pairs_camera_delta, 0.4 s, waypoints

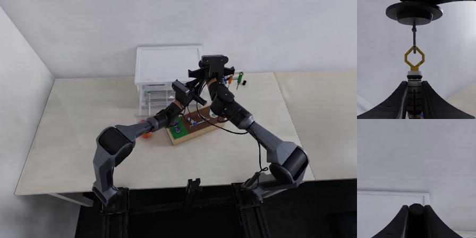R 108 -220 763, -12 -77 63, 99 -8 8, 15. L 94 -161 851, 66 -74 14, 74 60 -32, 14. Camera 990, 1 -50 -87

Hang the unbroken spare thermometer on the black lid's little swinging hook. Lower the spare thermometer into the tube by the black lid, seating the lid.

R: rotation rx=+0.1 ry=+0.0 rz=+0.0 grip=-6 | L: position x=+1 y=+1 z=+4 rotation rx=+0.3 ry=-0.1 rz=+0.1 grip=-6
